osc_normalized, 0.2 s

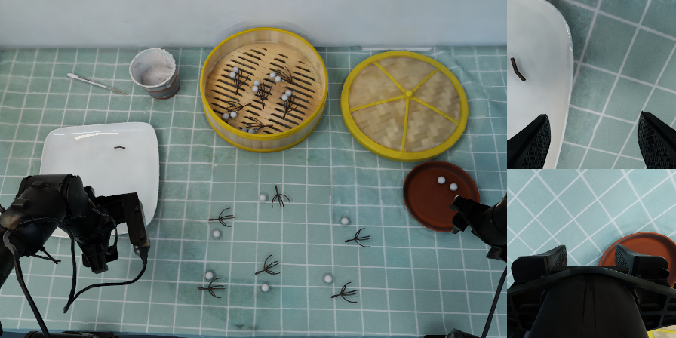R 195 -354 68, 0 0 -100, 64 77 0, 60. L 190 280 70, 0 0 -100, -96 -29 0, 60. Camera -1 0 855, 38 3 -92, 1 -100 -3

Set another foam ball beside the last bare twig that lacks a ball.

[0.002, -0.003, 0.000, 0.000, 0.000, 0.000, -0.21, 0.000, 0.000, 0.000, 0.000, 0.000, 0.000, -0.21]
